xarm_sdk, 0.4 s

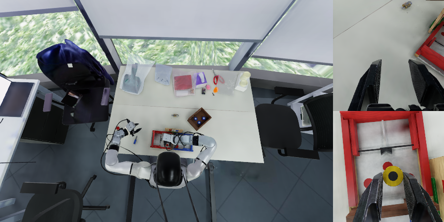R 211 16 50, 12 55 -83, 99 -16 3, 25. L 289 228 97, 51 -68 -53, -79 -62 4, 37. Camera 70 26 1122, 32 0 -95, 5 -100 1
right.set_servo_cartesian([211.0, 15.5, 50.0, 177.6, -34.1, 82.2])
right.set_gripper_position(256)
left.set_servo_cartesian([288.6, 228.1, 96.5, 175.2, -58.0, -47.8])
left.set_gripper_position(375)

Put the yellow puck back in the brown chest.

right.set_servo_cartesian([214.0, -14.0, 93.4, 167.0, -37.3, 93.0])
right.set_gripper_position(0)
left.set_servo_cartesian([299.7, 277.8, 97.2, 174.3, -53.5, -35.8])
left.set_gripper_position(370)
